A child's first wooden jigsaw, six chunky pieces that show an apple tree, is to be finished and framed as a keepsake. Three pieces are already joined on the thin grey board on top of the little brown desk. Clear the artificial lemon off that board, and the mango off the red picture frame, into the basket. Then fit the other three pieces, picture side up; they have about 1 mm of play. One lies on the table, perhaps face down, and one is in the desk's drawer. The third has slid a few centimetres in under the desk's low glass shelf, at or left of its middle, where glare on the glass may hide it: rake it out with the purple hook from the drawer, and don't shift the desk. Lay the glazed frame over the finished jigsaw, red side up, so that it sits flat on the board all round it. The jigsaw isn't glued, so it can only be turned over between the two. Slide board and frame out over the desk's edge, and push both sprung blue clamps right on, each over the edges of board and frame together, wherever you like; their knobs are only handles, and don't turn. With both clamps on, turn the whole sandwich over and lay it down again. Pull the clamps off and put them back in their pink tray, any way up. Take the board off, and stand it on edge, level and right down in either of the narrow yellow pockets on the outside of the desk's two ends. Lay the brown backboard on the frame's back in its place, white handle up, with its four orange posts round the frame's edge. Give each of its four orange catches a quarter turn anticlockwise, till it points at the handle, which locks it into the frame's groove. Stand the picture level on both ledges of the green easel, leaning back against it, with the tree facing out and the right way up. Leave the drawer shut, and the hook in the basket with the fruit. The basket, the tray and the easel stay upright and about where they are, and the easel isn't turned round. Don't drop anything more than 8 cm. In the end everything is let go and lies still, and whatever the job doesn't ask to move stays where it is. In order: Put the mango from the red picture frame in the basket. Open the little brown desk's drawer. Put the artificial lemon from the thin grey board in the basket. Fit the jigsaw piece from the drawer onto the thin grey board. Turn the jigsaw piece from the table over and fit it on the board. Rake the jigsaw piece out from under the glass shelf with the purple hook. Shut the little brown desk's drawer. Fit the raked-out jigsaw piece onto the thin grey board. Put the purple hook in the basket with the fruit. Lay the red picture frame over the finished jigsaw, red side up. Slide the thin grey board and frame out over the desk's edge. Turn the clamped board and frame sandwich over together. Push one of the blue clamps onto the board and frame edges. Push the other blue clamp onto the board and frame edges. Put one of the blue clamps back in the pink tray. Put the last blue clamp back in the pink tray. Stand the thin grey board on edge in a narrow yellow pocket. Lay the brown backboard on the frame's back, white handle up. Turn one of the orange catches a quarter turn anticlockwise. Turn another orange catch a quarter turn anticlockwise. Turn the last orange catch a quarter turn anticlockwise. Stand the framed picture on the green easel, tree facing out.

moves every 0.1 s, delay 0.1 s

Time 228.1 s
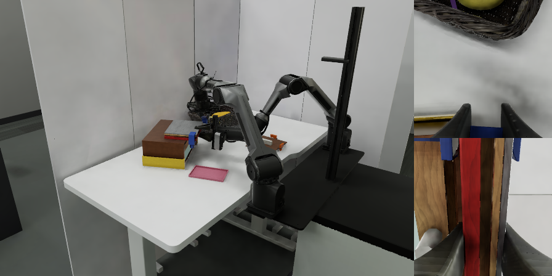C522 R490626579401499517501400500025 L502625618513585551597500475021

hold
L498480496502499501490
L496461493504499501490
L494445488505499502490
L491438485506499502490
L484456475504499502490
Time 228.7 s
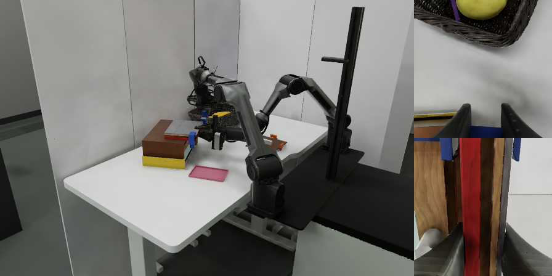C522 R490626579401499517501400500025 L503615616513583554597501475021

L477477467
L474493461
L481500473
L482499475
